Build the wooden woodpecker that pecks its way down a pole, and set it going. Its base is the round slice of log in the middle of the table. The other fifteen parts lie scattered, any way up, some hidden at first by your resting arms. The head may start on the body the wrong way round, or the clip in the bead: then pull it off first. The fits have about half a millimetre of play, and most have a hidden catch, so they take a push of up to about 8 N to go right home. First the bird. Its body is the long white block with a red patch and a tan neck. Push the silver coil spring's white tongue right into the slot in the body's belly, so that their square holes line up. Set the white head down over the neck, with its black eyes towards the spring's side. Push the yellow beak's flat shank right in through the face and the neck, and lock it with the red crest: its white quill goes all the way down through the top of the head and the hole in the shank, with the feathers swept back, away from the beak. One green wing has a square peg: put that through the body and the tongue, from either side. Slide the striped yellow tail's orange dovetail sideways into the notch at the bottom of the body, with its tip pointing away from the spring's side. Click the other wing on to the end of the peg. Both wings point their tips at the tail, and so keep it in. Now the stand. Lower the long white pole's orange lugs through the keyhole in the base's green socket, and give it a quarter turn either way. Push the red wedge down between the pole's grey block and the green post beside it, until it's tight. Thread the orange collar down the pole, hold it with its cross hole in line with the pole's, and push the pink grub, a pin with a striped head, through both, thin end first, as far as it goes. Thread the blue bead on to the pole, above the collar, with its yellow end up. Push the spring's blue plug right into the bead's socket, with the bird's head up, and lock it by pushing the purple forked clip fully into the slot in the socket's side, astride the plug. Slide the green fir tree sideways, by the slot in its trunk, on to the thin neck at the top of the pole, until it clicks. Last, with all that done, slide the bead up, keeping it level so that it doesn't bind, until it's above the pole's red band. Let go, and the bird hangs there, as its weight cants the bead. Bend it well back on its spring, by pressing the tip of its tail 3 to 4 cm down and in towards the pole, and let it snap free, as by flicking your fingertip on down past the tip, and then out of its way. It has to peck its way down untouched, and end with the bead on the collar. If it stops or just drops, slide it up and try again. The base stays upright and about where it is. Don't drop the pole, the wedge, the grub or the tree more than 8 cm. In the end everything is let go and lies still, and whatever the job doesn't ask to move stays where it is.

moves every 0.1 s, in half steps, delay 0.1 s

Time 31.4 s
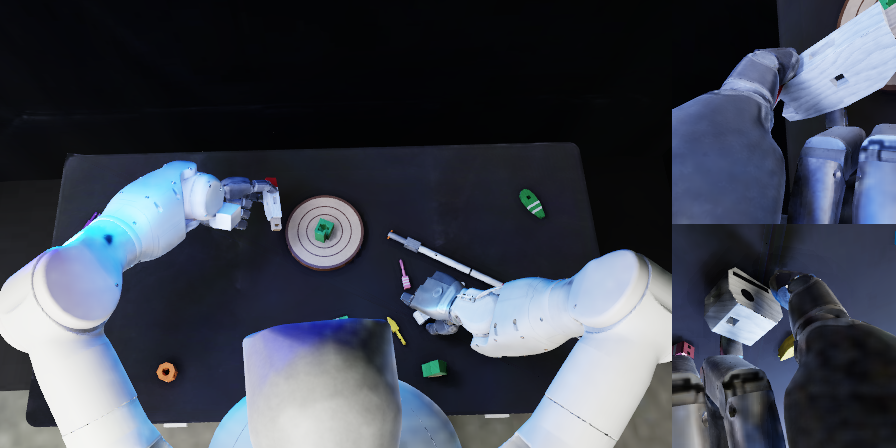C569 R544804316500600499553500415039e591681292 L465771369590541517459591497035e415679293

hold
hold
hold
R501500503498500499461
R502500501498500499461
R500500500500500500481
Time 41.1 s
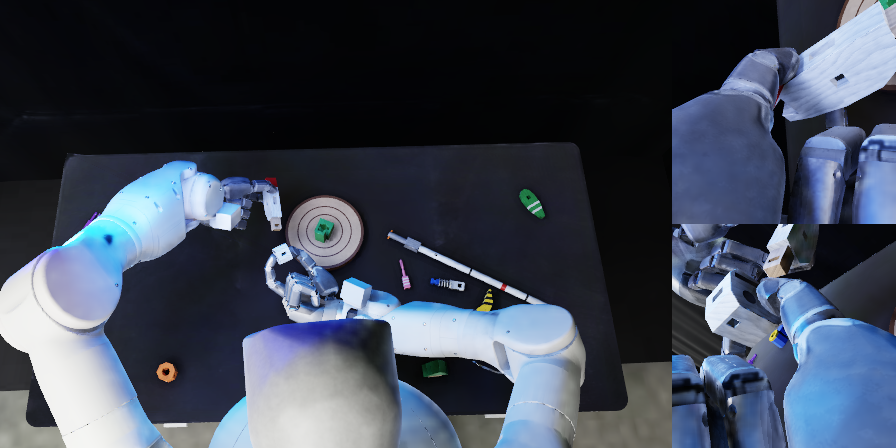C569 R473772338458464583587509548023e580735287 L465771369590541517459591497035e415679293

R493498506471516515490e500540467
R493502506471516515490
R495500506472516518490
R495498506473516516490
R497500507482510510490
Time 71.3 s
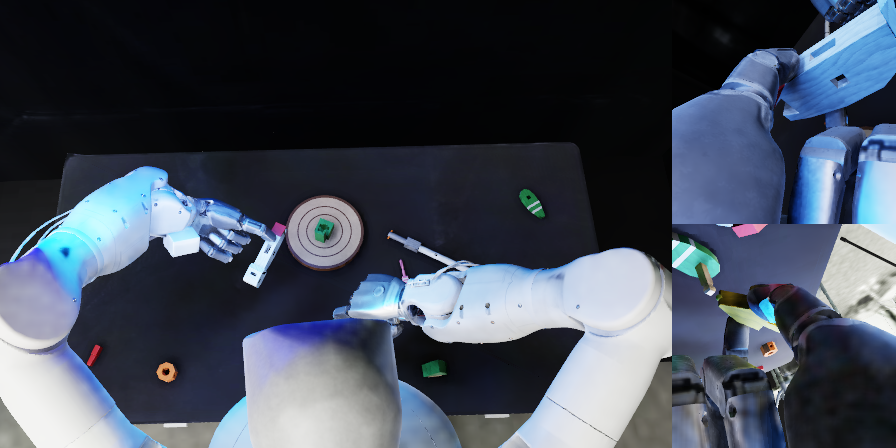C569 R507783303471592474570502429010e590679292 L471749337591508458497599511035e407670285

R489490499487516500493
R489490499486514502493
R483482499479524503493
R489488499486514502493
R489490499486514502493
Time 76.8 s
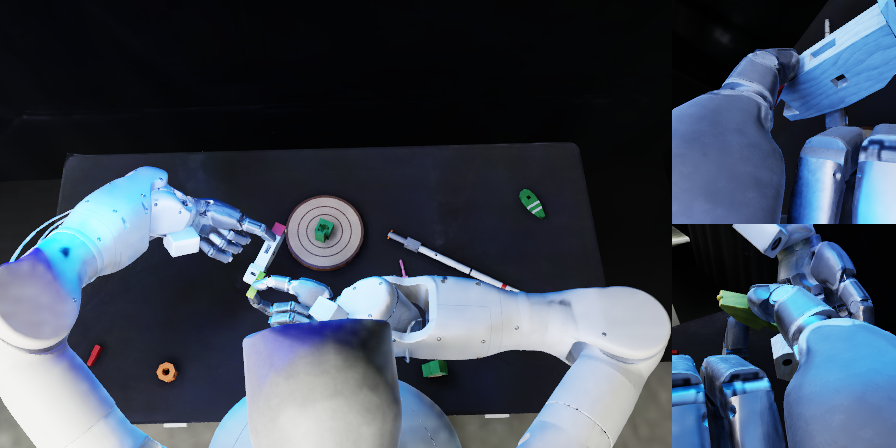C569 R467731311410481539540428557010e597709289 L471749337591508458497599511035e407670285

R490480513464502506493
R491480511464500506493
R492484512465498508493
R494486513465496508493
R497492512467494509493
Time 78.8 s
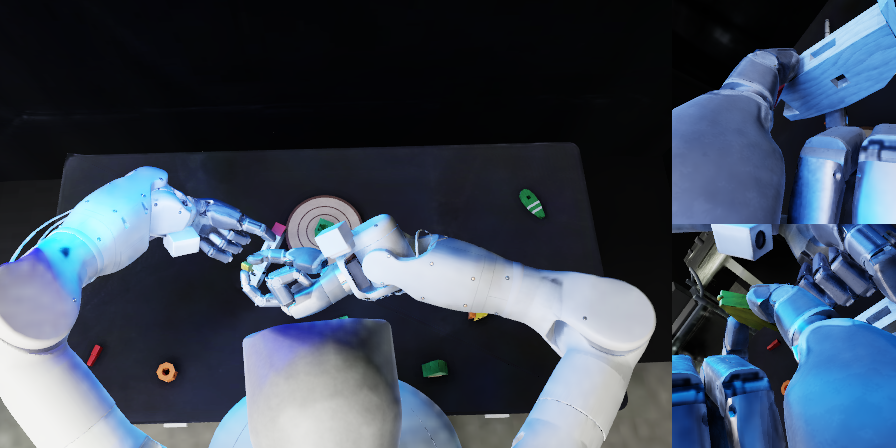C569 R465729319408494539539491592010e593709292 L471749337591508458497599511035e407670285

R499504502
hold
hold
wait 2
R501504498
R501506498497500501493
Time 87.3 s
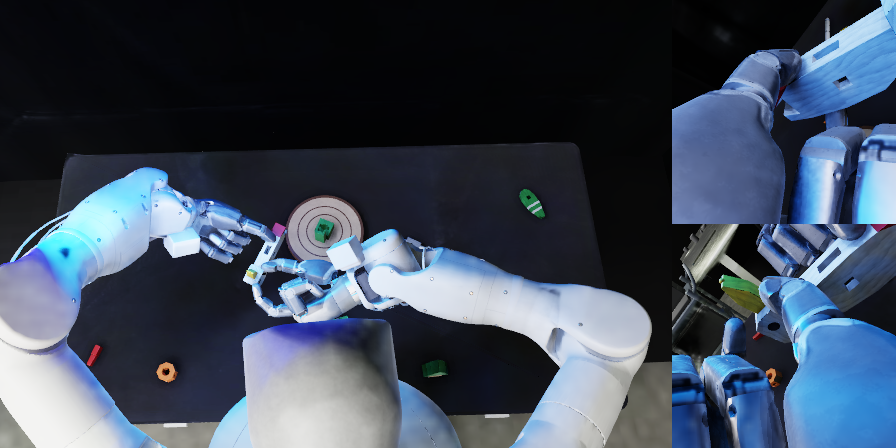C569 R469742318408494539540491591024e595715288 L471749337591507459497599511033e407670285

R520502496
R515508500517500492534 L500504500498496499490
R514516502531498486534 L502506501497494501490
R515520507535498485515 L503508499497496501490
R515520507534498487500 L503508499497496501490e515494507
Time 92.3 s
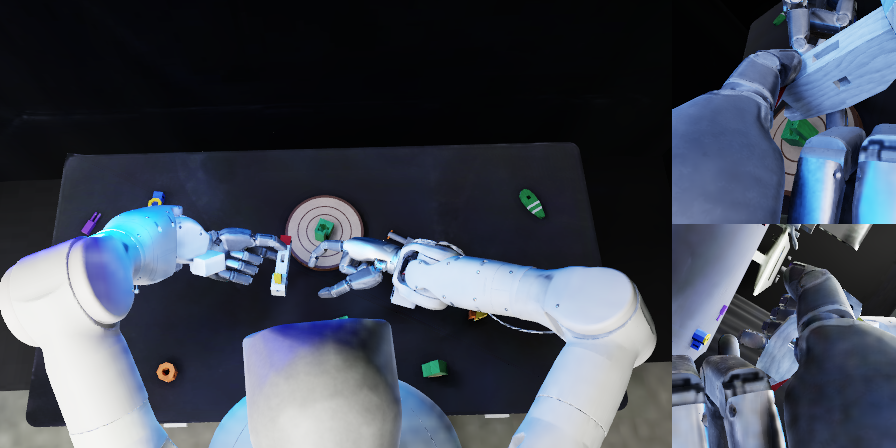C569 R492779327422547459532474409057e592704293 L474767337600506493493598482033e422671293

R505500485528478495500 L502508501496496500490
R505498485530476496500e506498496 L503510499496496500490
R506498483528476495500e509500495 L500510500497496501490
R508500482527478495500 L500508500497494501490
R507498479528476495500 L502508501497494501490e514500504
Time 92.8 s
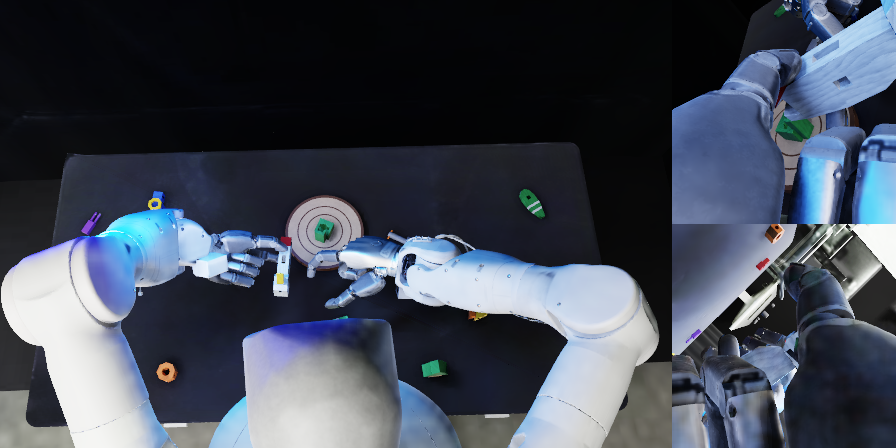C569 R494779322434562458551497414057e592702294 L474770338600506496493598479033e423672294

R507498479528474495500 L502508501497496501490e513500506
R507498479526474496500 L503508499496496500490
R508498477526474496500e505494498 L500510500496496500490
R509498476527474495500e506494496 L500510500497496501490
R510500478525474494500 L503508499497494501490
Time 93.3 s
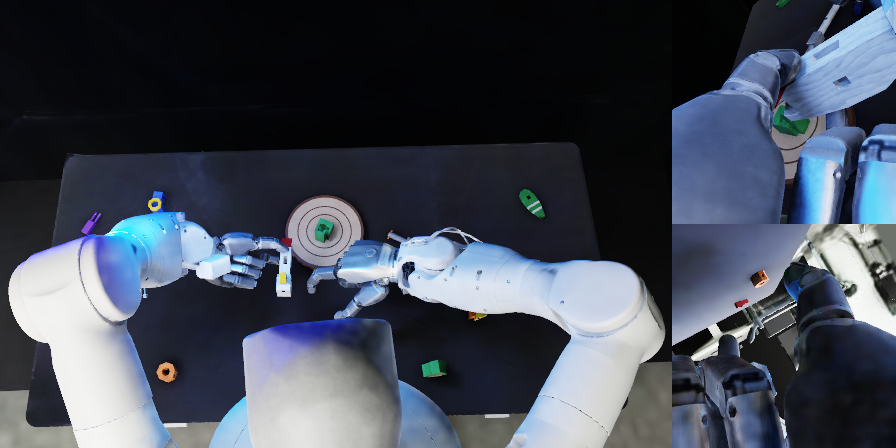C569 R496779316447576461571514431057e591698294 L474772338600506500494597476033e424672294

R510500478524472496500 L503508499497494501490
R509500476524472496500 L502508501497496501490
R504498486514484498500 L502504501
R506498487512484497500 L501506498497498501490
R510502478520474494500 L501508498496496500490
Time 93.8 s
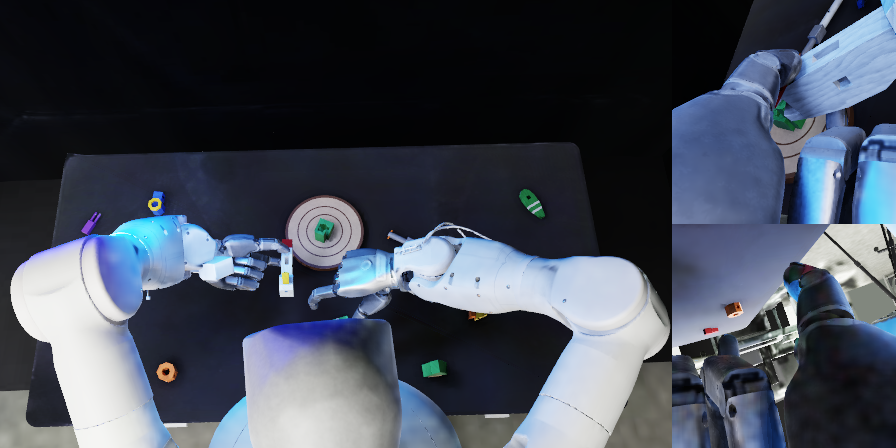C569 R498779311458585467584523452057e591694294 L475773338600507504494596474033e424673295

R507500485512484497500 L500506500
R507500485512484497500 L500506500497498501490e514500504
R512502479519472493500 L503506499497496501490e515500505
R506500487512482497500 L503504499
R507502485512482497500 L500506500497496501490
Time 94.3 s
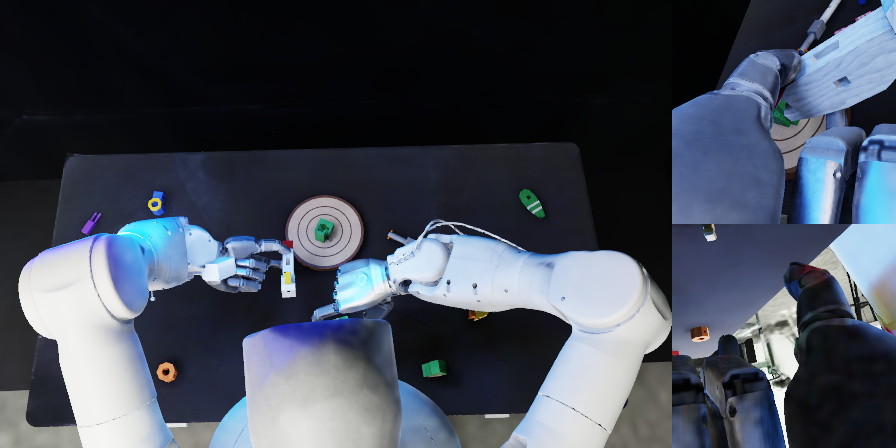C569 R501780306469591472593524473057e589689295 L475775338600507506495596471033e426674296

R514504480517474492500 L500508500
R508500488511484496500 L501506498
R508502488511482496500 L500506500497496501490
R513506482517472492500e469468510 L502508501497494501490
R514508480518468490500e459462512 L503508499496496500490
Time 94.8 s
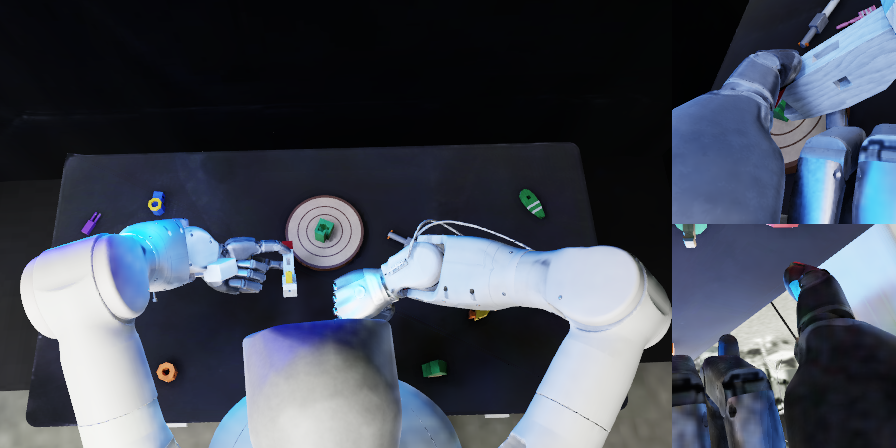C569 R503781302478595479598521495058e586686296 L475776338599508509495595469033e426674296

R512508483516468490500 L500508500496496500490
R507504490510482493500 L500506500
R508506493510484493500 L501504498
R510510492513478491500e459470508 L501506498497496501490
R509506491510480493500e455468508 L502506501
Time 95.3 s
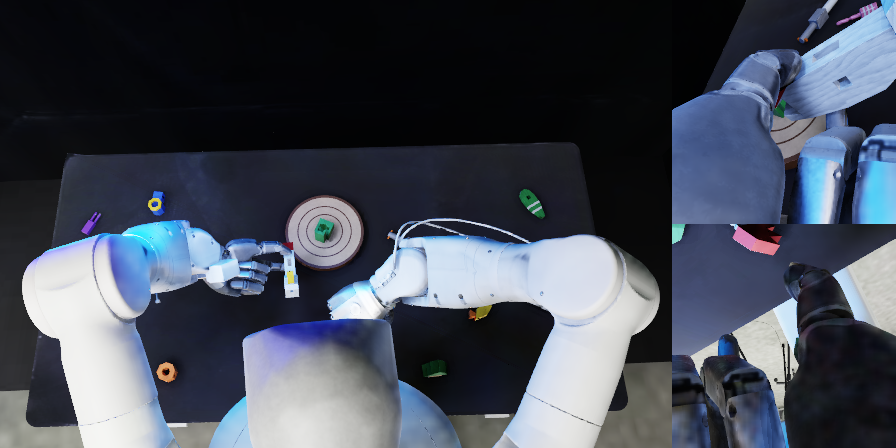C569 R506783298490599487597513519058e579679298 L475778338599509512496594466033e426675296

R507506494508482493500 L502504501
R509510495509482491500 L500506500497498501490
R509512495508482493500 L501506498
R508508497505486494500e454478503 L501504498498498499490
R504508500503492497500e453478502
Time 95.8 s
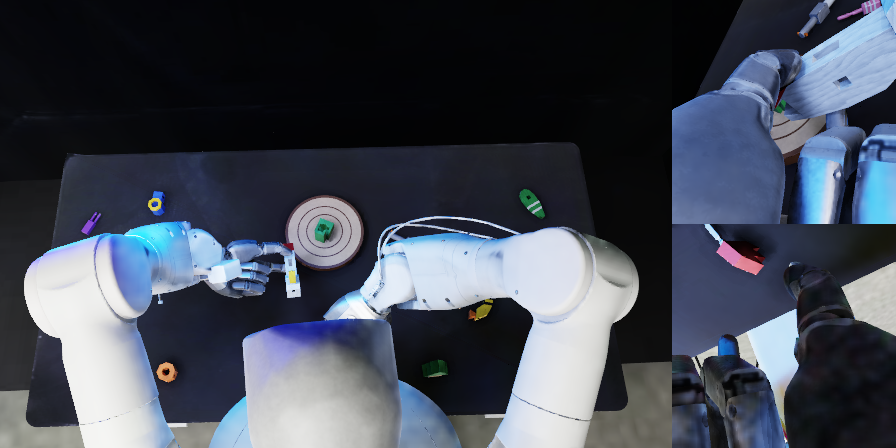C569 R509785296498600493593504536058e570675299 L475779338599509513496593465033e426676296

R499508502 Le512498503
R500510500501498498500 L500502500499498502490e512498503
R501508498
R503508499501498498500
R502508501e482496501 L500502500
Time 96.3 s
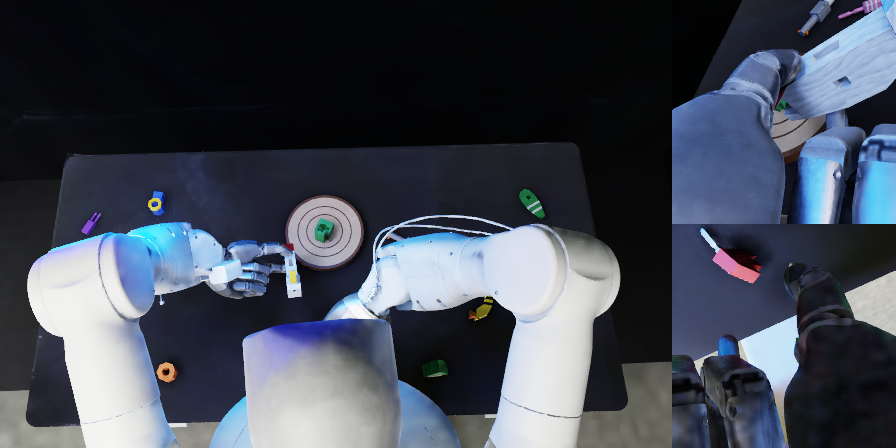C569 R509787296500600495592502539058e564673300 L475779338598510515496593464033e427676297

R500506500e482496501
R499506502502498501500
R502506501 L500502500500498500490
R500506500501498498500
R500508500
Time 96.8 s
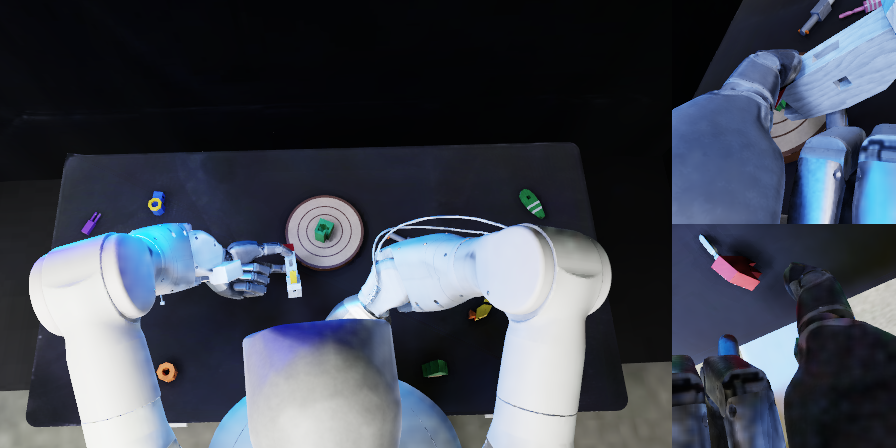C569 R509789296501600496592501540058e562673300 L475780338598510515496593464033e427676297

R501508498 L500502500
R500506500500498500500 L500502500498498499490
R502506501 L500502500
R503504499501498498500
hold
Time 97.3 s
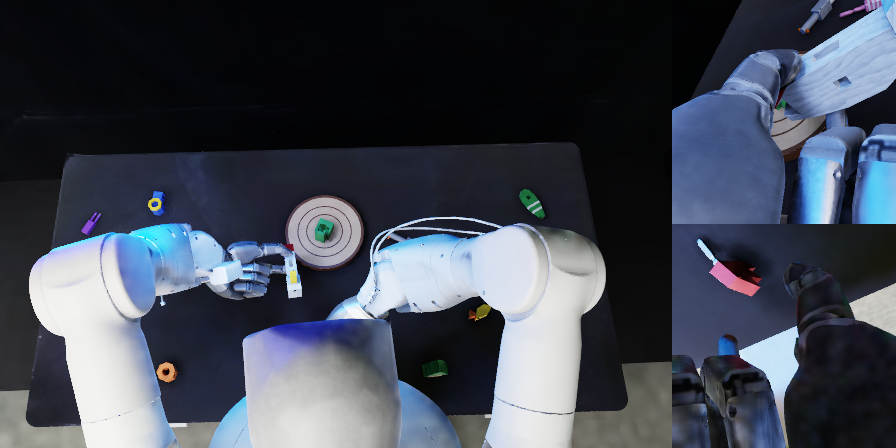C569 R509791296501600496591501541058e561674301 L475780338598510516497593463033e427676297

hold
hold
hold
R496510500502498501467
R494518499500498500467
R493520497500500500491
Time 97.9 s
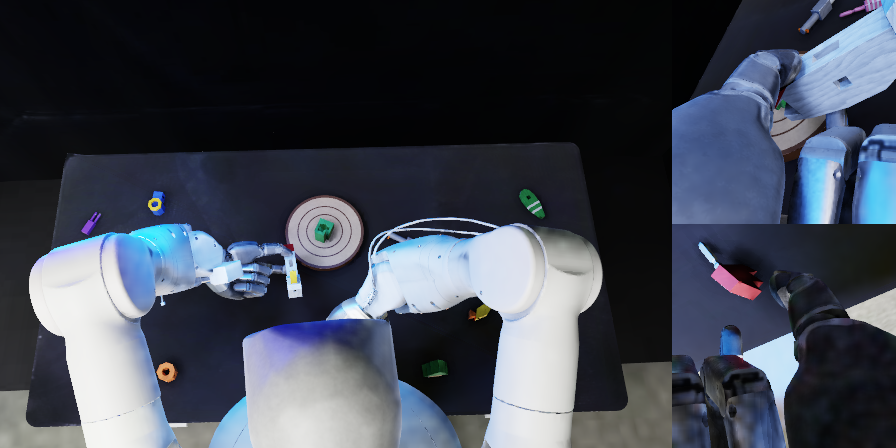C569 R509793296502600496591500542031e560675301 L475780338598510516497593463033e427676297

R493518497
R496512498
R496510498
R496512498
R496512498501498498500
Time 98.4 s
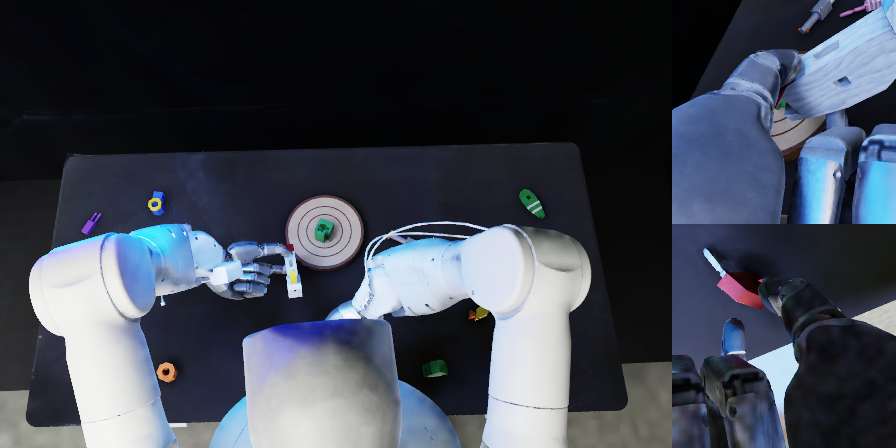C569 R508796296501600497591500542024e559679302 L475780338598510516497593463033e427676297

R496512498
R496510498e507516503
R496508498e510516502
R498508499
R498508499
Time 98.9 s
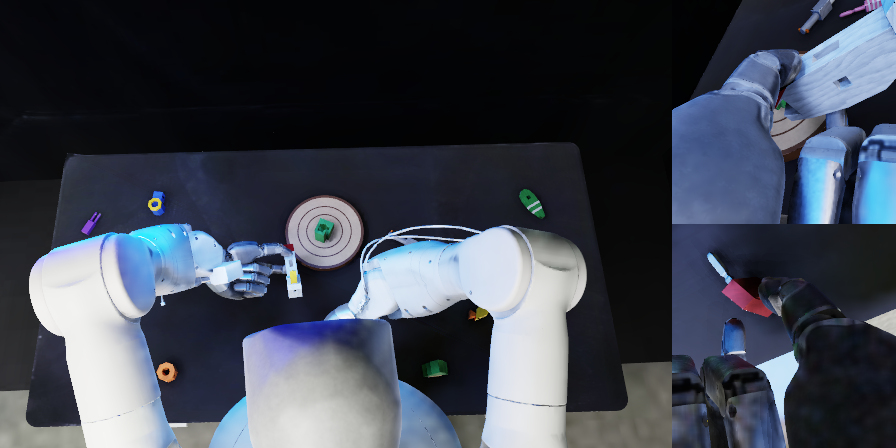C569 R507799295502600497591499542024e558682303 L475780338598510516497593463033e427676297

R498508499
R500508500
R500508500
R500508500
R501506498
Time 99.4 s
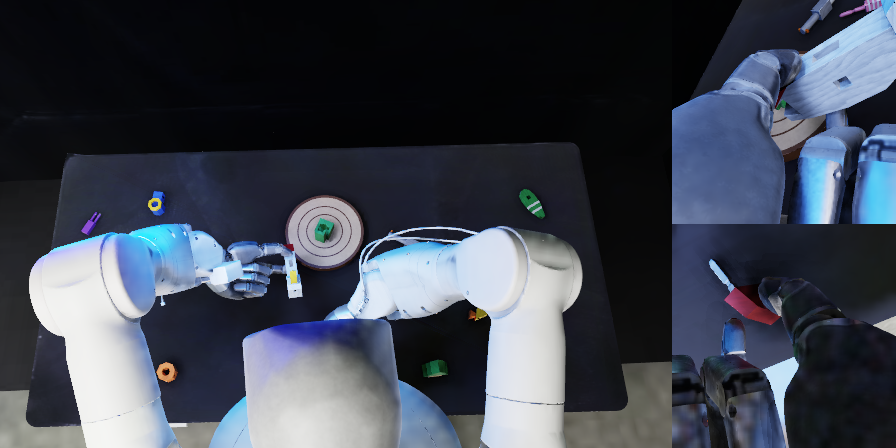C569 R506801295502600497591499542024e558684303 L475780338598510516497593463033e427676297

R501506498
R500506500
R500506500e508512502
R500508500e510512502
R502506501
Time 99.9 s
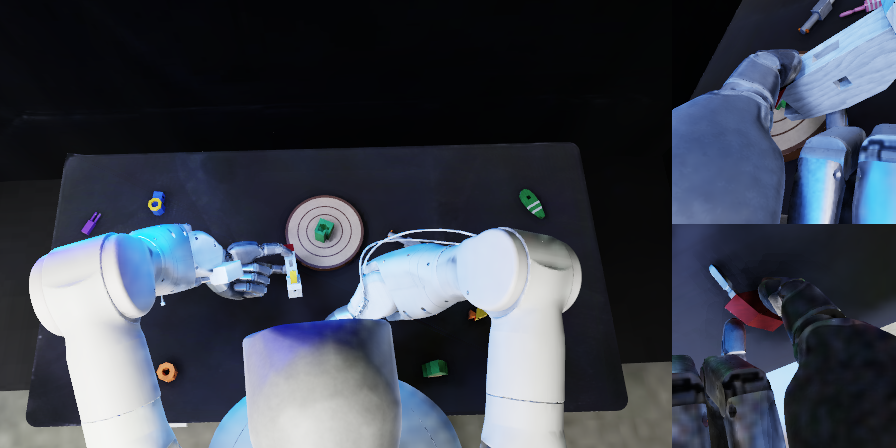C569 R506803295502600497591499542024e559685304 L475780338598510516497593463033e427676297

R501502498
hold
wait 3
R500500500500500500475
R500500500500500500475
R500500500500500500495
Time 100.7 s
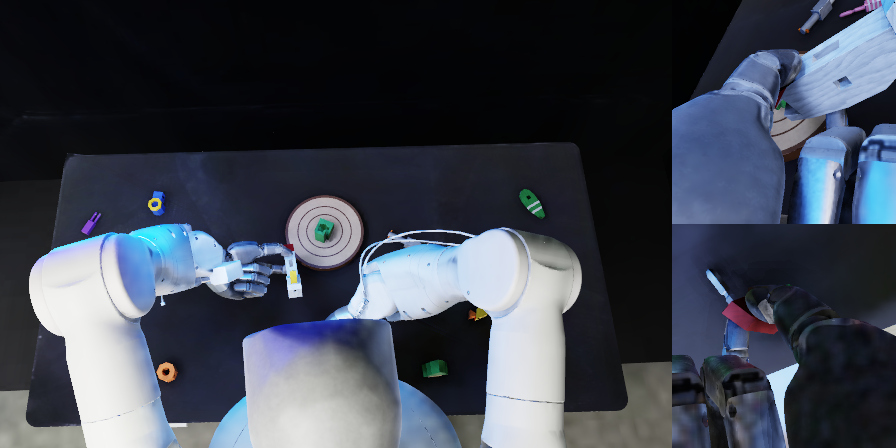C569 R506803295502600497591499542009e559686304 L475780338598510516497593463033e427676297

R500500500500500500495
R500500500500500500495
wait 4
R500488500
R500476500
R501472503
R502472501
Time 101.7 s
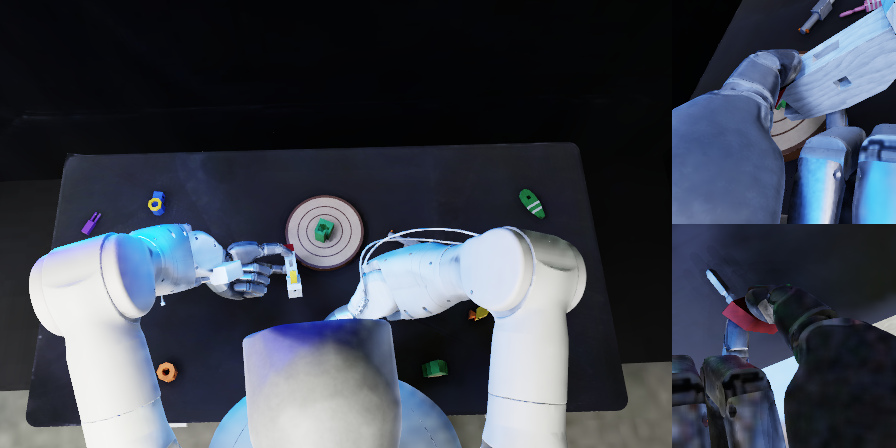C569 R506800295502600497590499543009e560684303 L475780338598510516497593463033e427676297

R500472500
R499484502
hold
hold
hold
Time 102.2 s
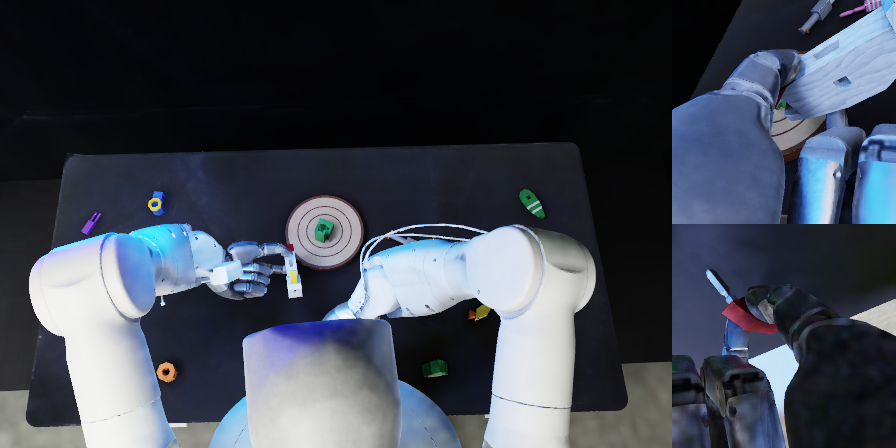C569 R506796295502600497590499543009e561679302 L475780338598510516497593463033e427676297

hold
R498488499502502501495
R497476501504504502495
R497474503505504503495
R495474502506504505495
R496472500506504505495
R497480501
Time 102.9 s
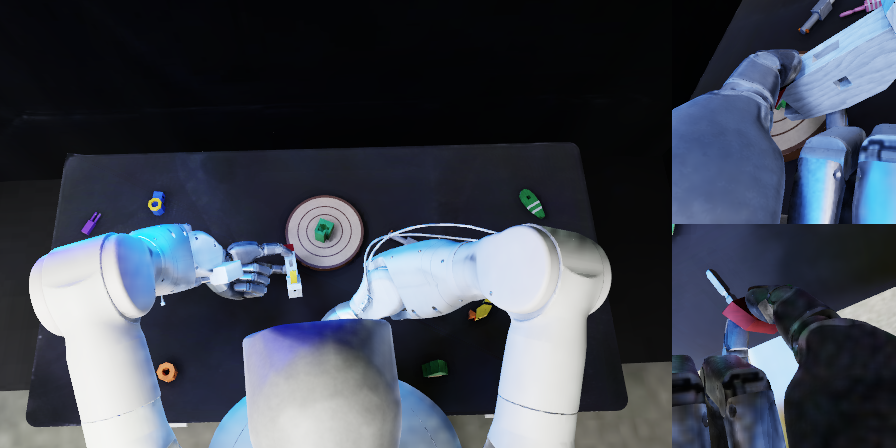C569 R506790295500600501592500540009e563674301 L475780338598510516497593463033e427676297

R492482503505504504495
R488480503506506505495
R485478504508506506495
R484476501508506506495
R486476502506506505495
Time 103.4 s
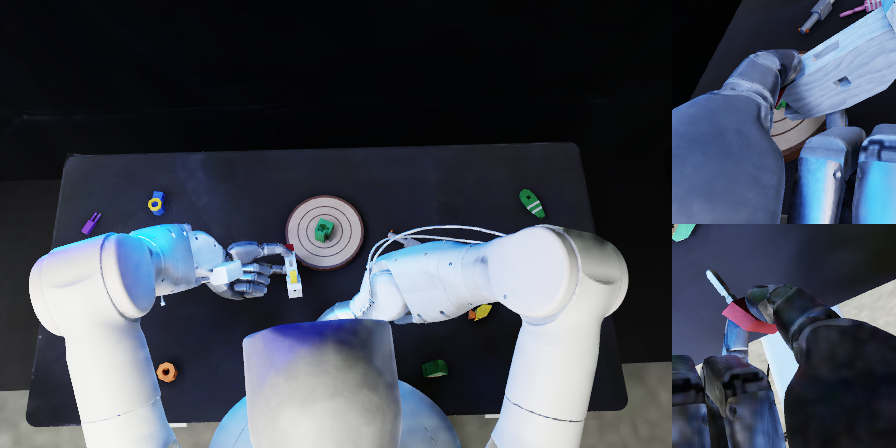C569 R503784296496600507593502536009e566670299 L475780338598510516497593463033e427676297

R488478503506506505495
R483480503506506505495
R480480504507506503495
R481480507507506503495
R481480507508504506495
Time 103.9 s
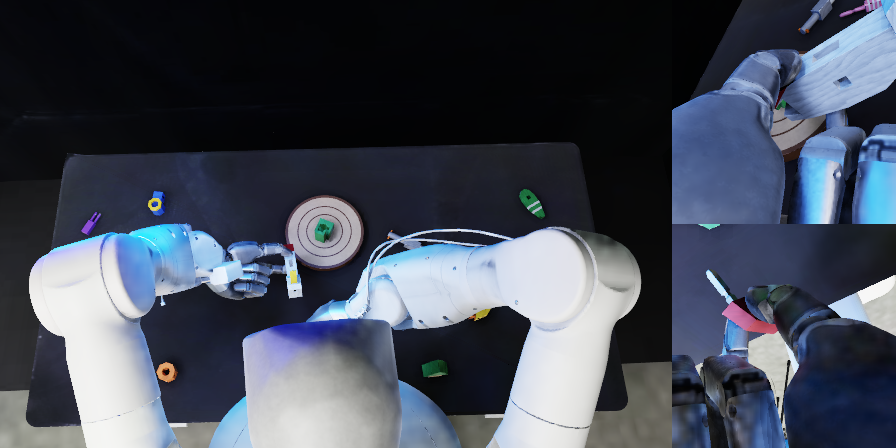C569 R499778296492599513595503531009e567666297 L475780338598510516497593463033e427676297

R480480504508504506495
R480482504506506505495
R485484504505504504495
R484484506505504504495
R479484508506506505495
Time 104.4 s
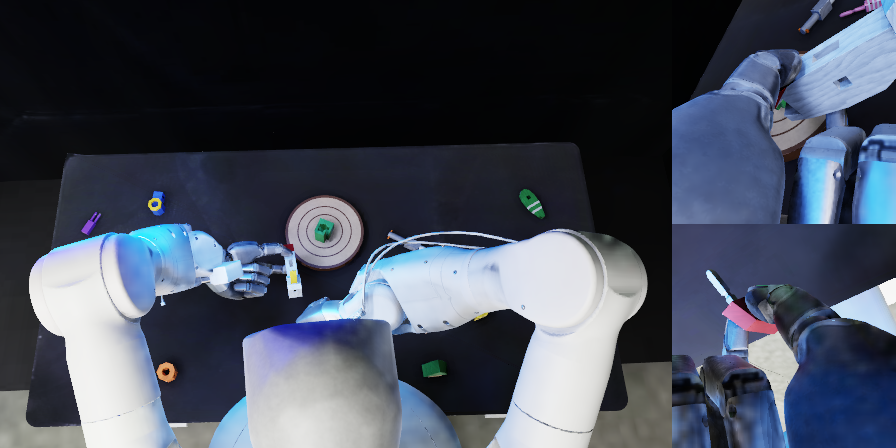C569 R494773298488597520596506527008e568663295 L475780338598510516497593463033e427676297

R479484508508506506495
R479484508508506506495
R481484509508506506495
R481484509506506505495
R482486511506506505495
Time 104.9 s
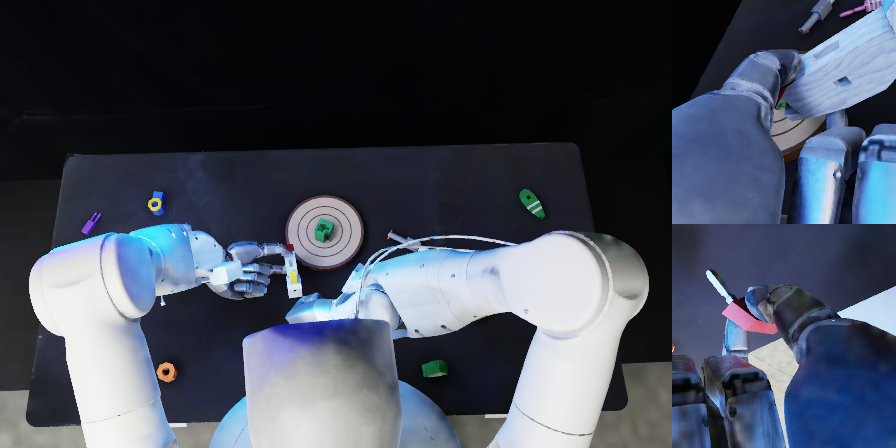C569 R488769300485595527597509522008e567661294 L475780338598510516497593463033e427676297

R483490512508506506495
R484494510508504506495
R486494511506504505495
R489494510507504503495
R490496508505504503495
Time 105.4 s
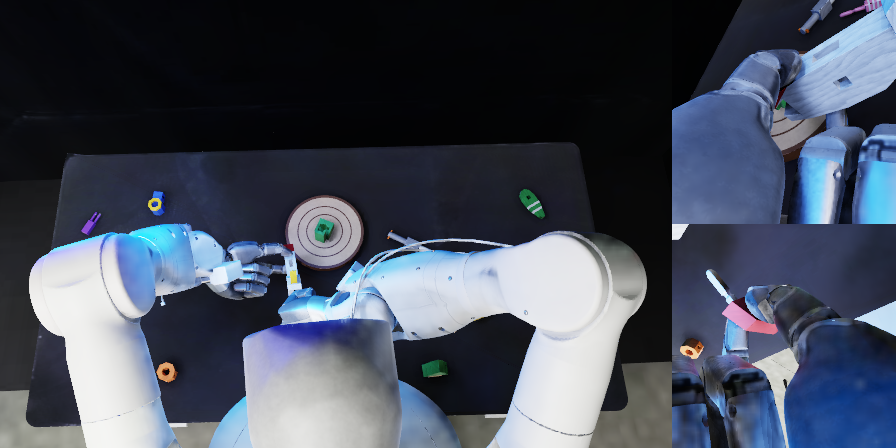C569 R484767303481592534598513518008e567661294 L475780338598510516497593463033e427676297

R490496507505504504495
R494498504
R497500505
R498502510
R497502507502502501495
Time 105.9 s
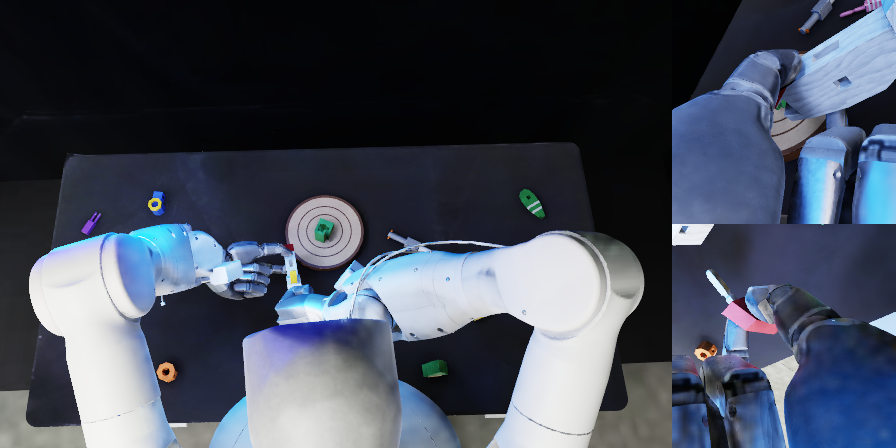C569 R483766305480591538598514516008e566661294 L475780338598510516497593463033e427676297

R497502505
R497502505
R497502507501500503495
R497504505
R499502506
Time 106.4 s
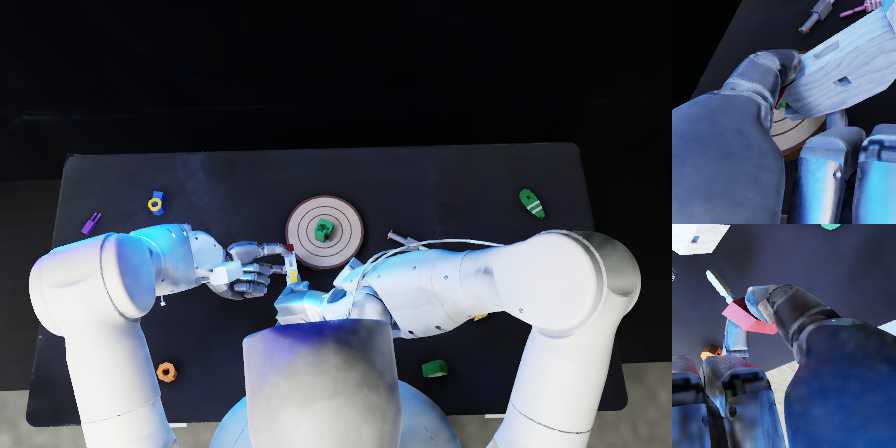C569 R482767307480590539598515516008e566662295 L475780338598510516497593463033e427676297

R499502506502502501495
R497502505
R497502507
R497502507
R498502504502500501495
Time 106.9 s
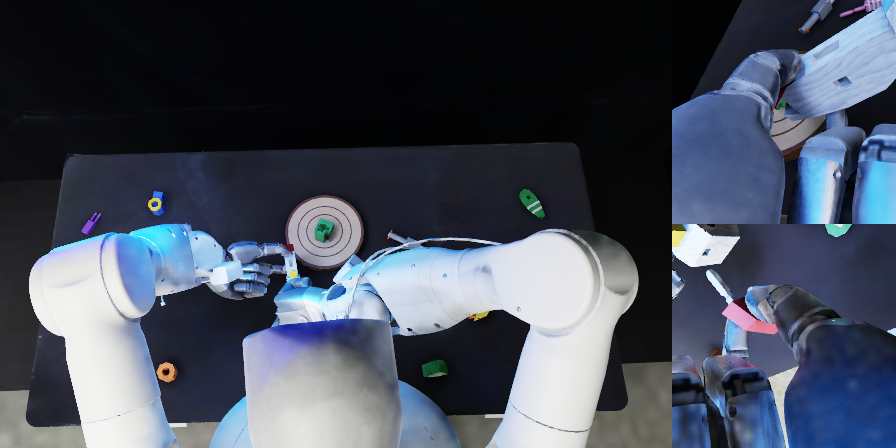C569 R481767309480589540598515515008e565663295 L475780338598510516497593463033e427676297

R498502504
R500502504
hold
hold
hold
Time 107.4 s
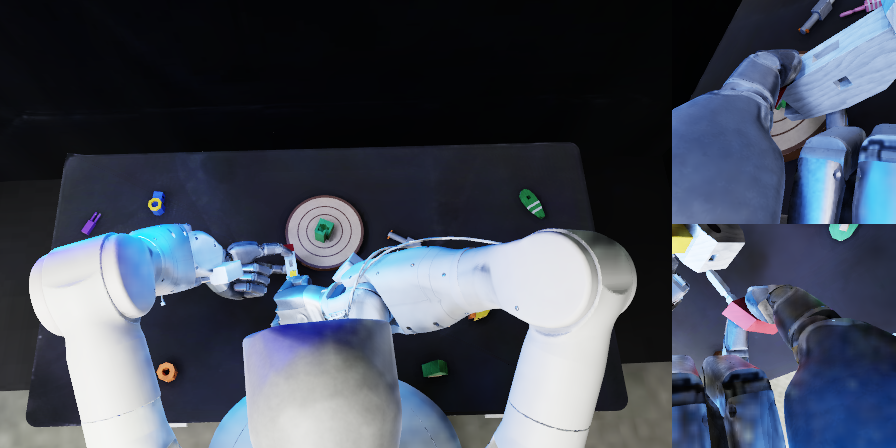C569 R481767310480589541598516515008e565663296 L475780338598510516497593463033e427676297

hold
R501504498501502503495
R503506499
R504506500501504503495
R504504500
R503504499
R500502504
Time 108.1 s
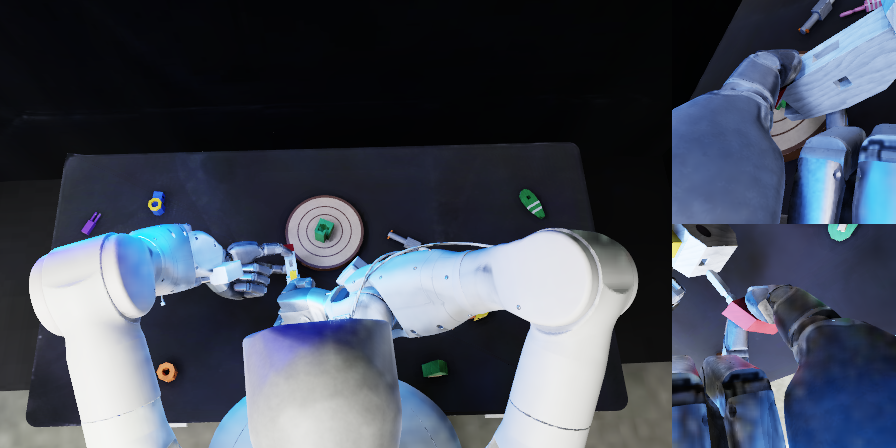C569 R482769310479588542598517513008e566664296 L475780338598510516497593463033e427676297

R499502506
R498502504
hold
hold
hold
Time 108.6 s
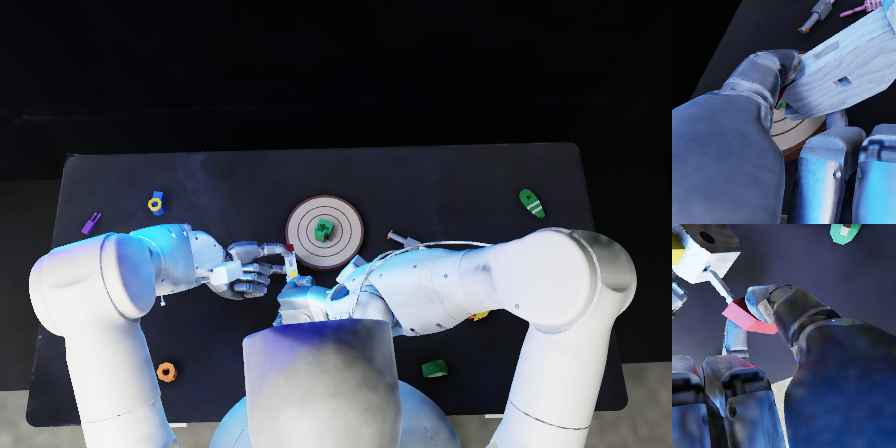C569 R482769311479588542598518513008e566664296 L475780338598510516497593463033e427676297

hold
R501500503
R501500503501502503495
R500500504
R499502506
R499502506
R499502506
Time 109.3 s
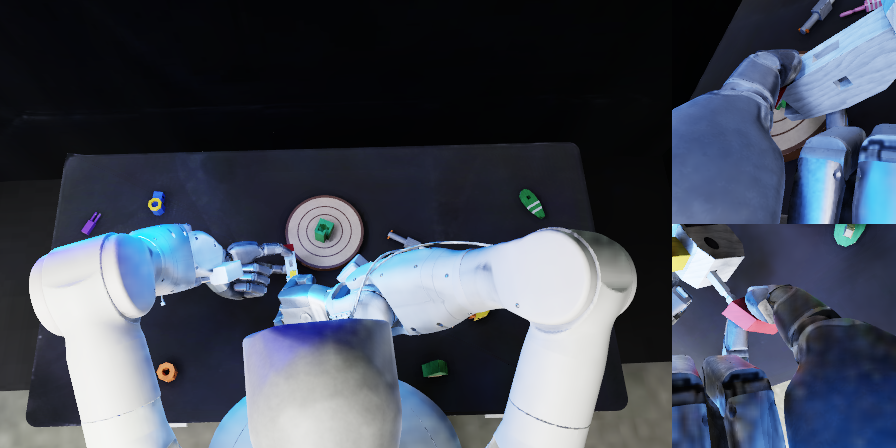C569 R482769312478588542598519512008e566665296 L475780338598510516497593463033e427676297

R499502506
R498502504
hold
hold
hold
